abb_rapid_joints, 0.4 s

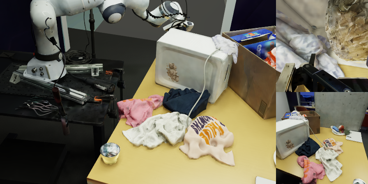R joints 28 76 26 -43 -78 84 -13, 692 282 146, 31 -78 -54, -82 7 -57, 89. Camera 646 -1210 876, -12 82 -57, 99 16 2
MoveAbsJ [28.0,76.1,26.4,-43.4,-78.1,84.0,-12.5], vmax, fine, tool0;
g_MoveTo 88.6;

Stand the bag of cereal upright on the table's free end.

MoveAbsJ [30.8,73.0,25.8,-43.4,-79.3,80.6,-35.8], vmax, fine, tool0;
